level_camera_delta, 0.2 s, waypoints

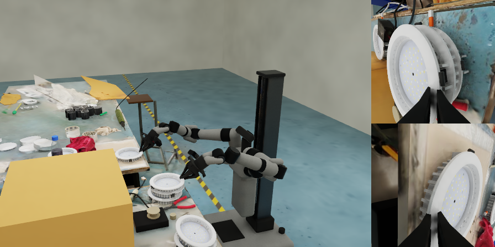R -250 818 1787, -58 67 -45, -62 -73 -29, 6. L -14 767 1388, -77 64 -4, 60 75 28, 6. Base. Camera 845, 0 34 94, 100 0 0

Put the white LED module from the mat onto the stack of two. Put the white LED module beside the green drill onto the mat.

R500501501501500500494 L499505501500500499494 B500500500
